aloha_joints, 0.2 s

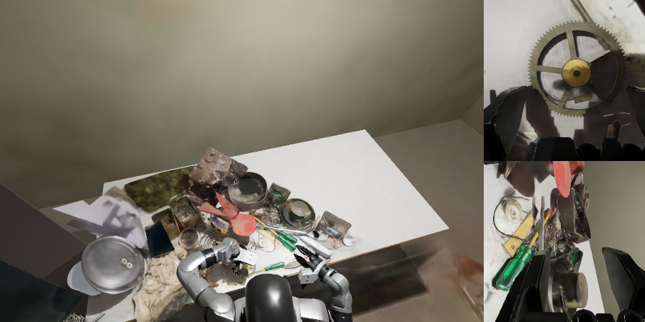R joints 16 -27 -29 -37 -10 -25 55, 219 -144 171, 72 63 -28, 44 -11 89, 41. L joints -68 56 -78 -12 -19 28 -59, 216 68 17, -19 -30 -93, -91 40 6, 81. Camera -84 57 1112, 63 1 -78, -1 -100 -2
[-1.193, 0.975, -1.364, -0.204, -0.329, 0.489, -1.031, 0.99, 0.273, -0.468, -0.507, -0.650, -0.175, -0.441, 0.967, 0.51]

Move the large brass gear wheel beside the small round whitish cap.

[-1.180, 0.946, -1.374, -0.212, -0.322, 0.514, -1.003, 1.00, 0.273, -0.468, -0.507, -0.650, -0.175, -0.441, 0.967, 0.49]
